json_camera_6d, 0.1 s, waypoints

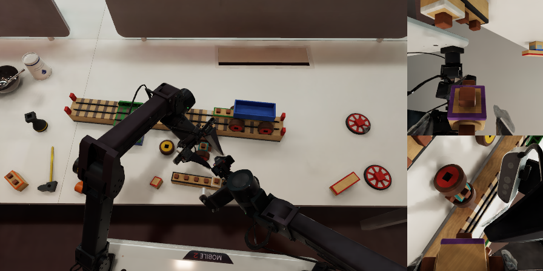R 55 87 776, -35 -40 85, -52 -67 -53, 57. L 29 66 776, 70 69 18, 63 -71 32, 51. Camera 878, 0 -44 -90
{"right": {"position": [0.055, 0.087, 0.776], "rotation": [-0.780, 0.625, -0.034, -0.516, -0.673, -0.530], "gripper": 0.057}, "left": {"position": [0.029, 0.066, 0.776], "rotation": [-0.349, 0.106, 0.931, 0.626, -0.713, 0.315], "gripper": 0.051}}

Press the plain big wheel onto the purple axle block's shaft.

{"right": {"position": [0.055, 0.086, 0.777], "rotation": [-0.784, 0.620, -0.033, -0.512, -0.676, -0.531], "gripper": 0.016}, "left": {"position": [0.042, 0.075, 0.779], "rotation": [-0.347, 0.097, 0.933, 0.623, -0.720, 0.306], "gripper": 0.052}}
